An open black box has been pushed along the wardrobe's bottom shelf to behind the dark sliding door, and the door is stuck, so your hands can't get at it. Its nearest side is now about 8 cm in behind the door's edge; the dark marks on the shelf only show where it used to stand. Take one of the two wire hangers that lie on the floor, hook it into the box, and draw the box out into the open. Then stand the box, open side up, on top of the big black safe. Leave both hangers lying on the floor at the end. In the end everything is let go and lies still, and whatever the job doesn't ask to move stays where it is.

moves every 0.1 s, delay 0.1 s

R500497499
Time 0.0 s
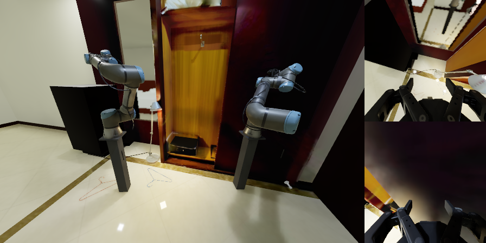C521 R683524533484549586599509514087 L328521578498587549600501503088

R498490496501500498500
R496479492502500496500
R493467487503500494500
R490456482504500492500
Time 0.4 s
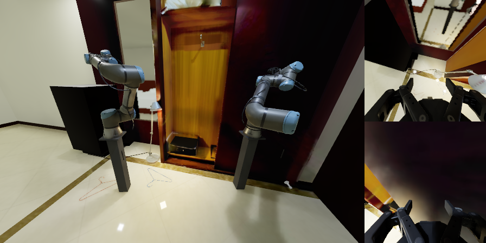C521 R682518531485548587599504514087 L328521578498587549600501503088

R486448476504500490500
R482442471505500489500
R476437465505500487500
R469434459506500486500
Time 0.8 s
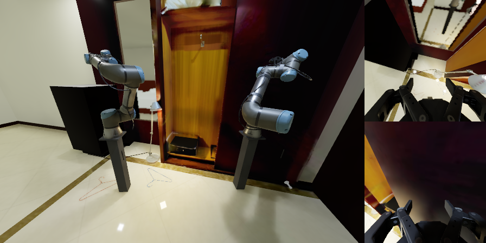C521 R675497521492544589599490514087 L328521578498587549600501503088

R462434453506500484500
R455436448506500483500
R448439444505500482500
R440444441505501481500
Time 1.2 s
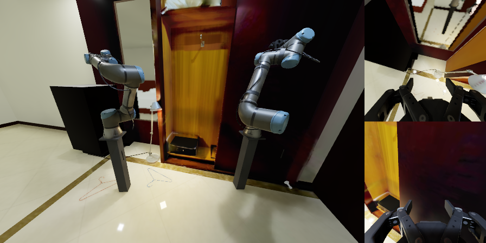C521 R660473502500538592594468513087 L328521578498587549600501503088

R433451440505501480500
R427460439505502480500
R422469439504502480500
R418479442503502480500
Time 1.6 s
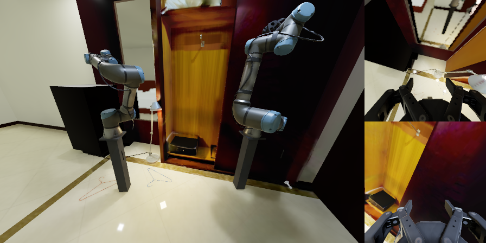C521 R633457479511531594583445508087 L328521578498587549600501503088

R416489446503502479500
R416499450502502479500
R418508455502503480500
R420516460501503481500
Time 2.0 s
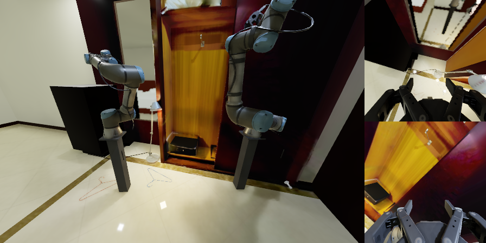C521 R603455460521524595566425504087 L328521578498587549600501503088

R425522467501503482500
R429527472500503483500
R437529478500503484500
R444530483500503486500
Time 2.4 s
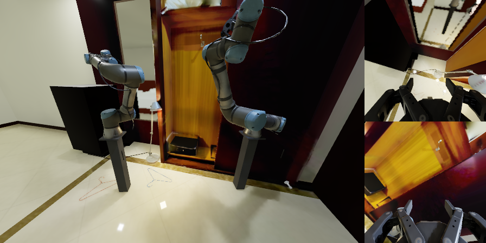C521 R576465449529518594548412502087 L328521578498587549600501503088

R453529488500502487500
R460528490500502489500
R468524493500502491500
R477518496500502494500
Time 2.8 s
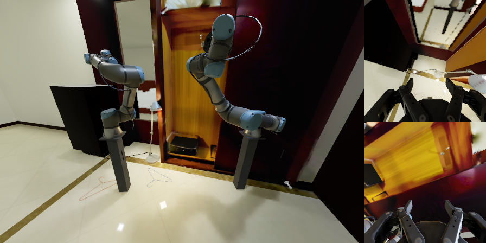C521 R561474445534513593535406501087 L328521578498587549600501503088

R486511498500501496500
R494505499
R498502499
hold
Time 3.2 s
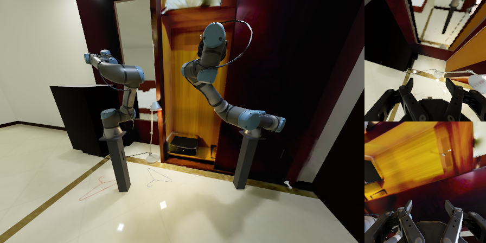C521 R558477445535512593532405500087 L328521578498587549600501503088

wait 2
R497500499500500499500
R490499496502500494500
R479496493504501487500
R468495489506501479500
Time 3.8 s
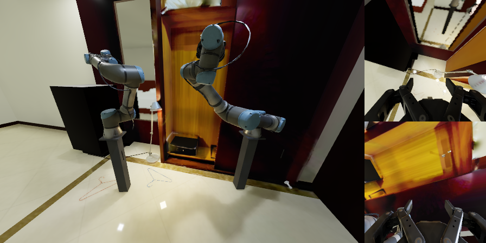C521 R554477443536508593525403498087 L328521578498587549600501503088

R455497484508502473500
R446499481509503467500
R434505477511505462500
R425513475511506457500
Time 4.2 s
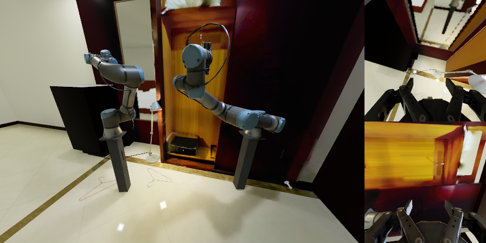C521 R535477436537482591485402487087 L328521578498587549600501503088

R416523474513507454500
R411534475513509451500
R407549476515511449500
R406566477516513447500
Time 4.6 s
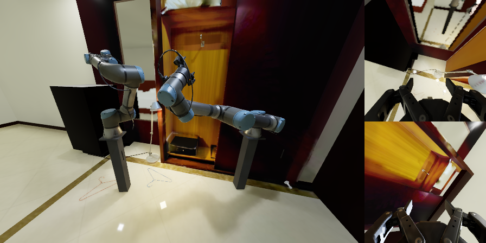C521 R503489426524447581430432477087 L328521578498587549600501503088

R410578482517513447500
R417589487517514448500
R424605492518515448500
R436611498519515450500
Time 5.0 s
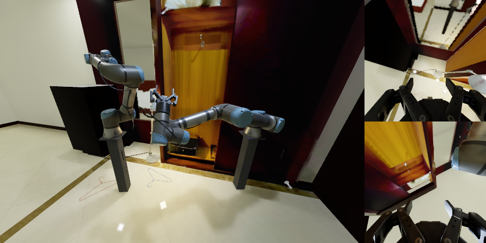C521 R471522421491424565401498484087 L328521578498587549600501503088

R448617504520515452500
R461620508520514455500
R475614512519513459500
R487610515518511462500
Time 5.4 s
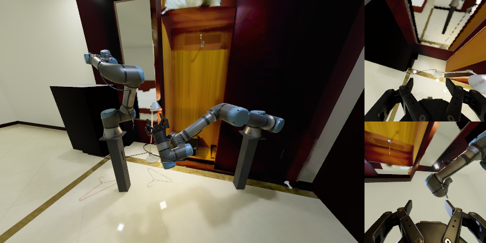C521 R455566423456425550417554509087 L328521578498587549600501503088

R497602517516509466500
R504586516514507471500
R507567514512506478500
R507548511509504484500
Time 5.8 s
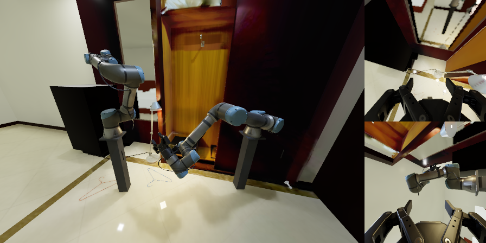C521 R455600428434438542445579529087 L328521578498587549600501503088

R505528507505503490500
R502514503502501495500
R500502501
R500497500
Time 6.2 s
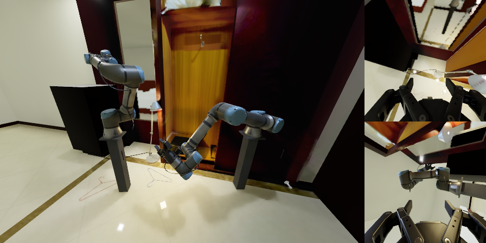C521 R456608430429442541453582534087 L328521578498587549600501503088

R500498500
R500498500
R500498500
hold
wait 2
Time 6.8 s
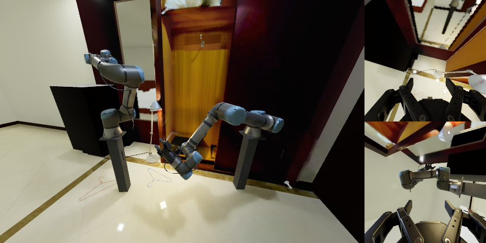C521 R456608430429442541453581534087 L328521578498587549600501503088

R501505501502501498500
R503518506506502491500
R509539512512504482500
R518559520518506472500
R530576526524506465500
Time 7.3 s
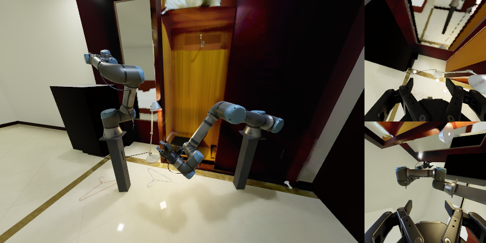C521 R459620434421452537470584546087 L328521578498587549600501503088

R544587533527506460500
R562594538530504456500
R580595541530503453500
R597590542530500452500
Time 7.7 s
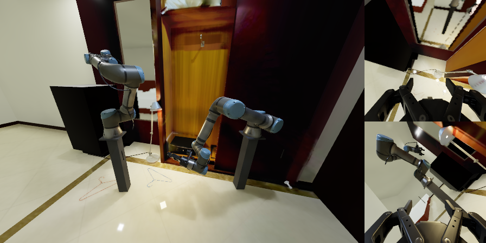C521 R480653447406488531516564575087 L328521578498587549600501503088

R609581541528498453500
R615568539525495456500
R613553534521495460500
R602538528516495466500
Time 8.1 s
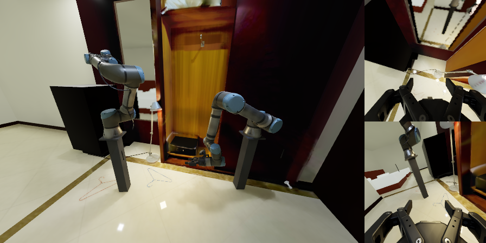C521 R521680462410532530537519591087 L328521578498587549600501503088

R581524520512496474500
R552513513507497484500
R523505505503498493500
R506502501
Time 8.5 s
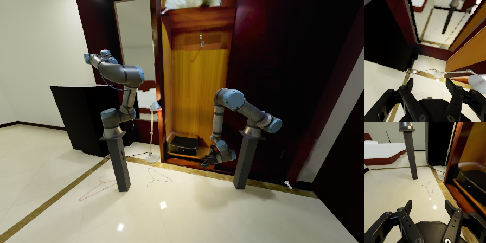C521 R544686467419550531536500593087 L328521578498587549600501503088

hold
hold
hold
L501509503499501499500
L505533511495503496500
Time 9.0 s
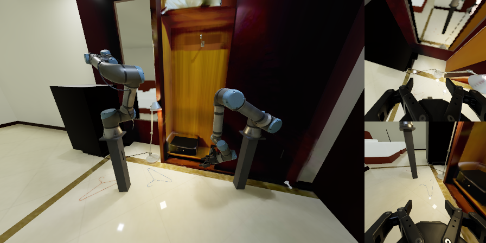C521 R544686467419550530535500594087 L328521578498587549600501502088

L514570521489505492500
L529608526482508489500
L549640519476510488500
L538598508483508492500
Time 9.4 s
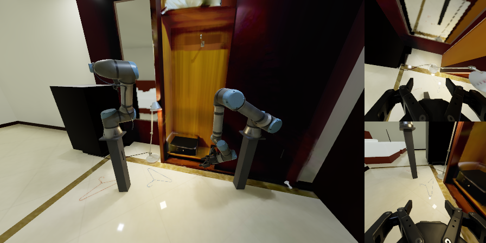C521 R544686467419550531535500594087 L337556586513594531599488494088

L552609491480509493500
L570629468476511494500
L563614469478510495500
L564606444477511499500
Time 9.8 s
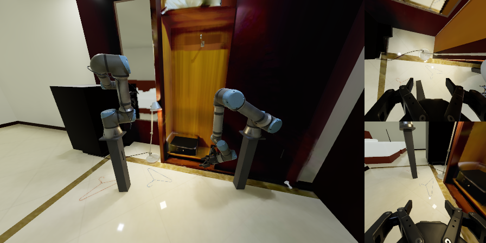C521 R544686467419550531535500594087 L360600578523597501596477487088

L567611412474513502500
L560597418477511501500
L544576405479511504500
L534568385477513506500
